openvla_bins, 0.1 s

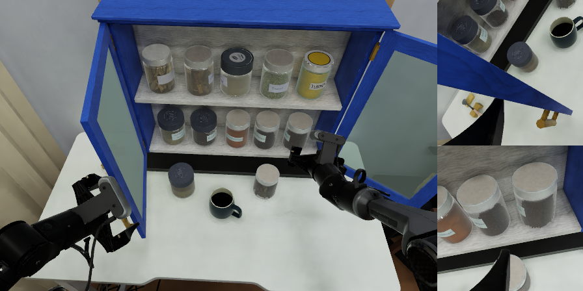R 252 24 821, 2 -32 95, 97 24 6, 90. L -207 124 630, 35 -10 93, 50 86 -9, 100. Camera 965, 0 -62 -79

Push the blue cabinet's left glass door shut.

134 128 122 128 126 133 227 135 127 129 127 133 136 255
